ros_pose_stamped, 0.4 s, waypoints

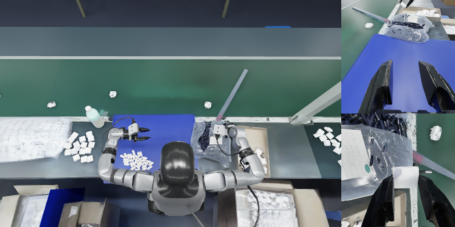R 317 -268 111, 53 11 -84, 85 -10 52, 30. L 268 150 139, 16 -94 -30, -99 -16 -1, 35. Camera -125 38 1122, 47 -1 -88, 0 -100 1
right_pose: {position: {x: 0.3173, y: -0.2683, z: 0.1108}, orientation: {x: 0.701, y: 0.655, z: 0.243, w: 0.145}}
right_gripper: {position: 0.0305}
left_pose: {position: {x: 0.2685, y: 0.1502, z: 0.1394}, orientation: {x: 0.612, y: -0.526, z: 0.453, w: 0.378}}
left_gripper: {position: 0.0353}

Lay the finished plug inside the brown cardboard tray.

right_pose: {position: {x: 0.3123, y: -0.3227, z: 0.1049}, orientation: {x: 0.773, y: 0.581, z: 0.197, w: 0.162}}
right_gripper: {position: 0.0136}
left_pose: {position: {x: 0.2683, y: 0.1500, z: 0.1392}, orientation: {x: 0.612, y: -0.527, z: 0.453, w: 0.378}}
left_gripper: {position: 0.0360}
